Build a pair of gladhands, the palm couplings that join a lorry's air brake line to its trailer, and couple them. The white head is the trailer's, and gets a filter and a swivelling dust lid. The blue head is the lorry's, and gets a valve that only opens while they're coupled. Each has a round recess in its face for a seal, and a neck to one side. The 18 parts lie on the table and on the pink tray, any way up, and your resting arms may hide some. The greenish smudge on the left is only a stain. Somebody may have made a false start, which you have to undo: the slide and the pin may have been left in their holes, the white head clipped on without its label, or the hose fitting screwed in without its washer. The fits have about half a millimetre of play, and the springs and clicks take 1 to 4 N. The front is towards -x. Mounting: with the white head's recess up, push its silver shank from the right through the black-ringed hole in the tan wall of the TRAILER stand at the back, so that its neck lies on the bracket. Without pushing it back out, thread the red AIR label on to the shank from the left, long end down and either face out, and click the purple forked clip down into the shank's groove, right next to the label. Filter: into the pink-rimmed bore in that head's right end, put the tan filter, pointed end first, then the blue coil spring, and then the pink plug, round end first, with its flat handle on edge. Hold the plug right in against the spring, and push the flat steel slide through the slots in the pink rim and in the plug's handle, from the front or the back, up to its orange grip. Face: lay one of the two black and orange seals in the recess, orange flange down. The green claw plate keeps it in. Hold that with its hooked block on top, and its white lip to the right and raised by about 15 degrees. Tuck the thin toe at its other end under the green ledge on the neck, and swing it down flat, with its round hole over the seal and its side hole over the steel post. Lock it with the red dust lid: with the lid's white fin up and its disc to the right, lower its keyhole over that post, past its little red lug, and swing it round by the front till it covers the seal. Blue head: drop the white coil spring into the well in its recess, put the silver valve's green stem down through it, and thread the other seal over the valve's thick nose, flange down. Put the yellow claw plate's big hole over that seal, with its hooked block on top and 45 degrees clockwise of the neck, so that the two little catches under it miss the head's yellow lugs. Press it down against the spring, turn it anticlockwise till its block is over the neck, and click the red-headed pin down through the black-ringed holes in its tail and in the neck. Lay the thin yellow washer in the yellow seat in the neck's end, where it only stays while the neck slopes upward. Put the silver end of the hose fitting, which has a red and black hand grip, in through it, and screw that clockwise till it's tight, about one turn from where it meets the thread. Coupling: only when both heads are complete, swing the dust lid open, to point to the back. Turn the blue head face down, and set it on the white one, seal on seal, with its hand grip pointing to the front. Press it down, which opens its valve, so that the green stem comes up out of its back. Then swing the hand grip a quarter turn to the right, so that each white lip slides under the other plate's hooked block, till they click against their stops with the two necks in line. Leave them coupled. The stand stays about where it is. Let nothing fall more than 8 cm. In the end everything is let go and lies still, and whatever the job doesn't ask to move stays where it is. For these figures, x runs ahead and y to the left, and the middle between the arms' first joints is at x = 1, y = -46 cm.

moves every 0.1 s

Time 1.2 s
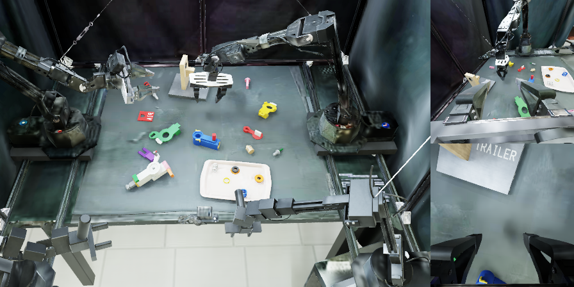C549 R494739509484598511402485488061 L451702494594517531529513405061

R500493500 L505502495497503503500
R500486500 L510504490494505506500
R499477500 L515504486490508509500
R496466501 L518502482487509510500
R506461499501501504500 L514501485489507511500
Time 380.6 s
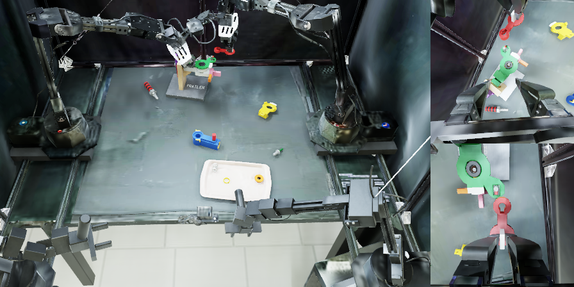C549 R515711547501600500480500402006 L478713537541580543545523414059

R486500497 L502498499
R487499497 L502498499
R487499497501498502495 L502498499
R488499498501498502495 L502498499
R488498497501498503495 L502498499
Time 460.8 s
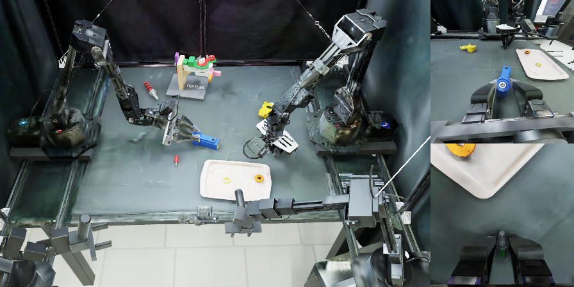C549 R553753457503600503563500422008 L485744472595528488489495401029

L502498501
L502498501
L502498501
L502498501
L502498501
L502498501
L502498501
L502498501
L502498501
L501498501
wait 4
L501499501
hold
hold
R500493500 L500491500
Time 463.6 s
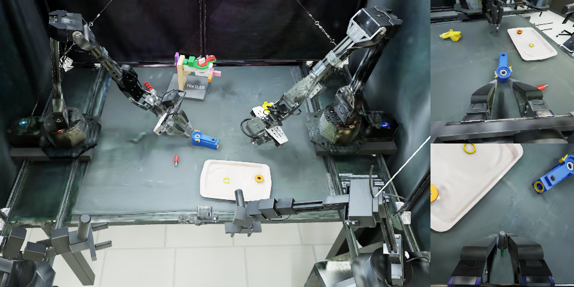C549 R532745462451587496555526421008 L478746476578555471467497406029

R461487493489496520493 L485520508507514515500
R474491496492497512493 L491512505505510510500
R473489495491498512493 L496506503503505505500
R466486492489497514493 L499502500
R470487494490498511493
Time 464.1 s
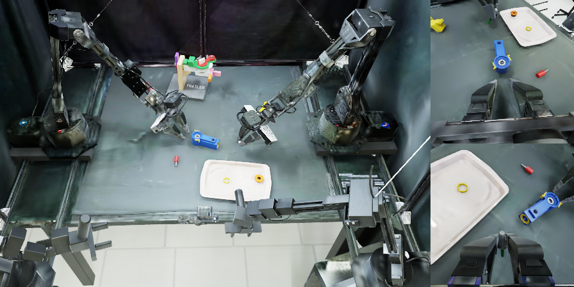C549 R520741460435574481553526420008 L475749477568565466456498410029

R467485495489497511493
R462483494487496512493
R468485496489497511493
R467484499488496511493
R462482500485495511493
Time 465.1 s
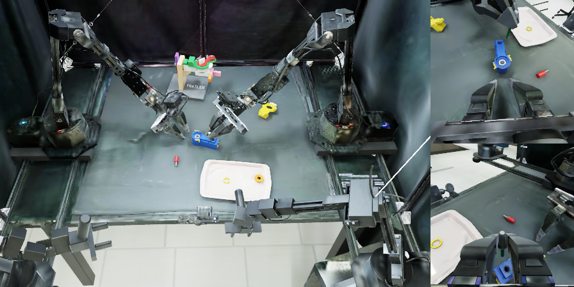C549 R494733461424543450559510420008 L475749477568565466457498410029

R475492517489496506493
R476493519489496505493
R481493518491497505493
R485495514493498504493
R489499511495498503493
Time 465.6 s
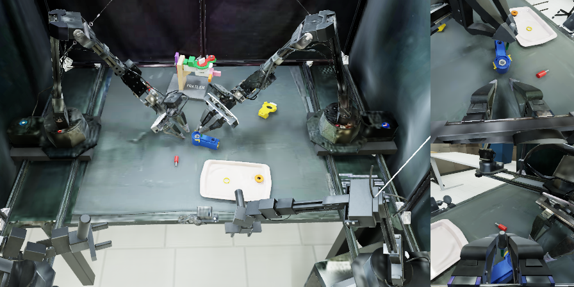C549 R487733467426532441563503422008 L475749477568565466457498410029

R490499510496499503493
R491499510497500503493
R492498510498500503493
R492498509498500503493
R492498510498500502493
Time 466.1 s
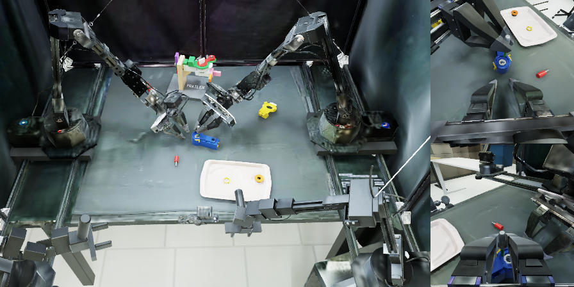C549 R485735470426529439564500423008 L475749477568565466457498410029

R493497509498500502493
R494495507
R495494505
R496493503
R496493503
R496493503
R496493503
R496493503
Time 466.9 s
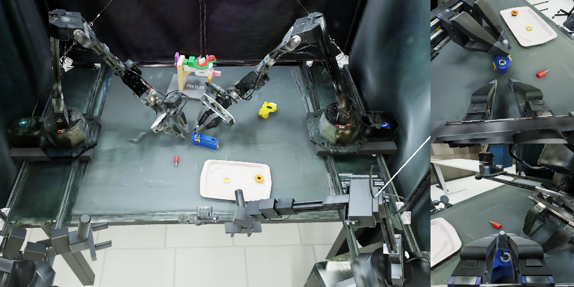C549 R485736471427528438564500423008 L475749477568565466457498410029

R496493503
R497494503
R498495503
R498496502
R499496501
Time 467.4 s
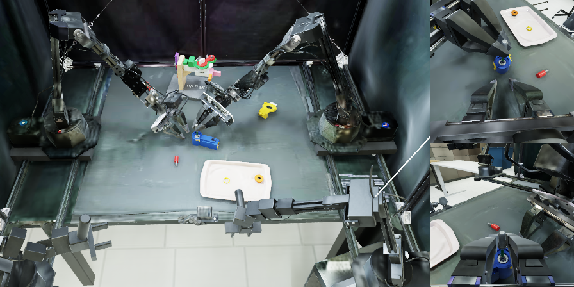C549 R484735472426527438564500423008 L475749477568565466457498410029

R499497500
R499497500
R499497500
R500497500
R500497500
R500497500
R499497500
R500497500
R500498500
R499498500
R499497500
R500497500
R500498500
R499497500
R500498500
R500497500
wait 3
R500498500
R500501500
R499504500
R500507500
R500510500
R500513500
R500514500499500500493
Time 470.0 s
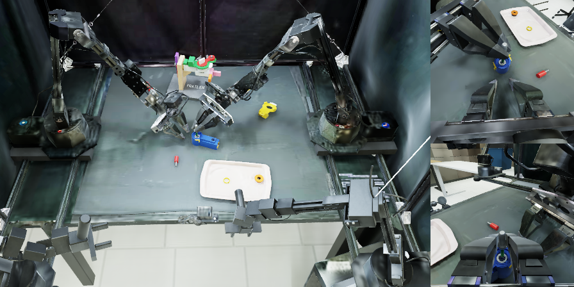C549 R484737472426526439564500423008 L475749477568565466457498410029

R501511500
R501510500
R501511501
R501510500
R500511501
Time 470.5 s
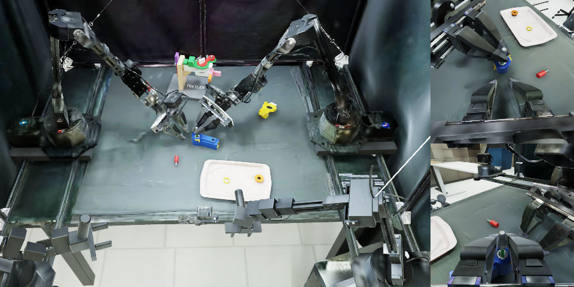C549 R484739472425525438564500423008 L475749477568565466457498410029

R500512501
R500510501
R501507500
R501506500
R501506500
R501506500
R501505500
R501505500
R501505500
R501504500
R501505500
R501504500
R501505500
R501505499
R501505499
R502506499
R501505499
R501505500
R501505499
R502506499
R501505499
R501505500
R502505499
R501505499
R501505500
R501505499
R501505499
R501505500
R501505499
R501505499
R501505500
R502505499
R501505500
R501505500
R502506499
R501505499
R501505500
R501505499
R501505500
R501505499
R501505500
R502506500
R502507500
R502507500
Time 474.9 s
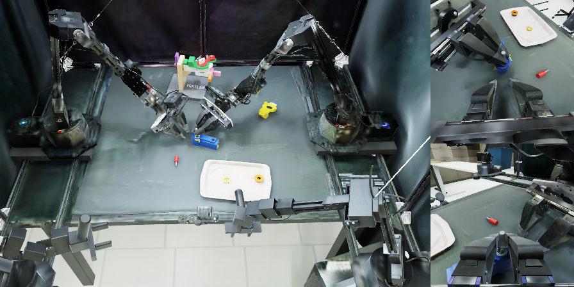C549 R483741472425525438564500423008 L475749477568565466457498410029

R502506500
R502506499
R502506500
R502506500
R502506499
R502506499
R501504500
R501502500
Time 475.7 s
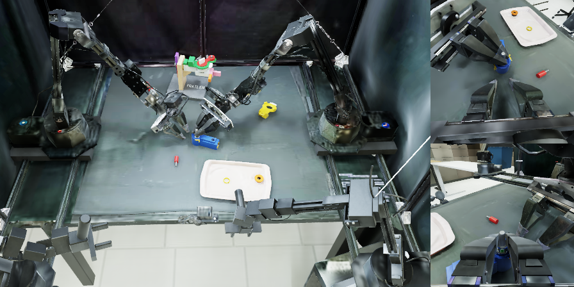C549 R484742472425526438564500423008 L475749477568565466457498410029

R501502500
R501502500
R501502500
R501502501
hold
R501502500
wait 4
R500501499
R500503499
R500504499
R500504499
R499503500
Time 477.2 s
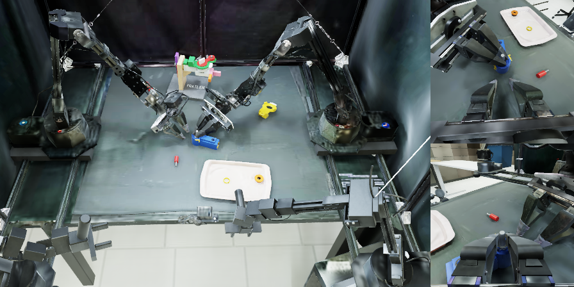C549 R484744472426526438564500423008 L475749477568565466457498410029

R499503500
R499503500
hold
hold
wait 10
R500501499501500500514
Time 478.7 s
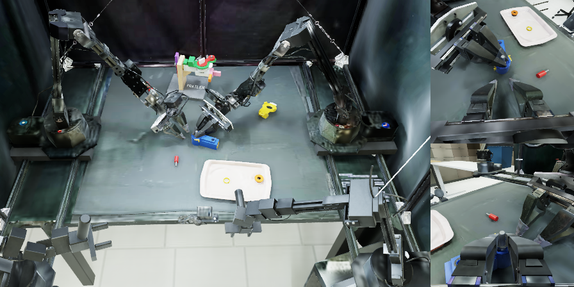C549 R484744472425525438564500423009 L475749477568565466457498410029

R500501499501500500508
R500500500500500500505
R501500498
R501500498
R501500498
R502501498
R501501499
R501501499
hold
R501500498
R502500498
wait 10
R500494499
R500488500
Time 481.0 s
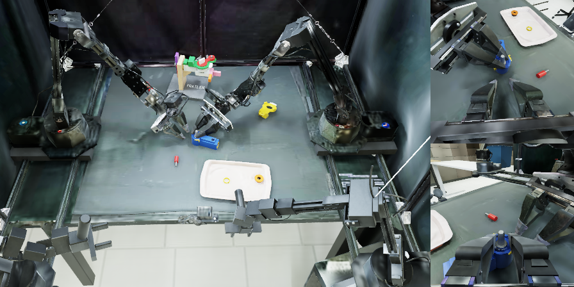C549 R484744472426526439564500423016 L475749477568565466457498410029

R500481501
R498477501
R497473500
R498473499
R507475489502504497534
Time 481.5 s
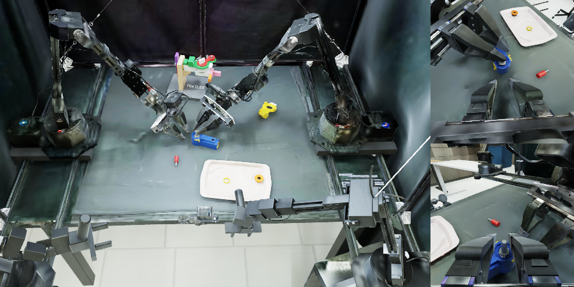C549 R485738472426527438564499423016 L475749477568565466457498410029

R515477479504507492534
R516480475504507492522
R519488475504509491505
R524498477505511488500
R517498485503508492500
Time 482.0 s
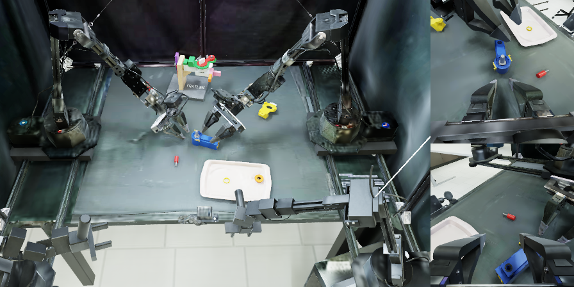C549 R495735461426545450554494416049 L475749477568565466457498410029

R520501485503509491500
R525504487504512489500
R518501489503508492500
R520503488503508491500
R525506493504511488500
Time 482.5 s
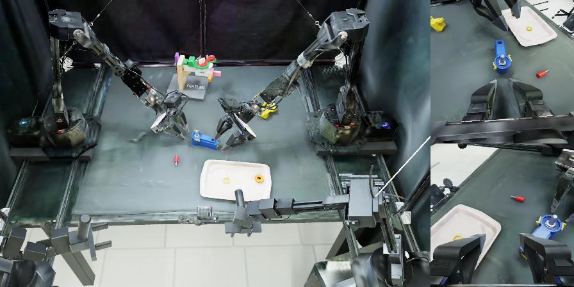C549 R505738456429560463541492409049 L475749477568565466457498410029

R531508488506512485500
R533508487506512485500
R532508489506513484500
R532508489505514484500
R530506487505513484500
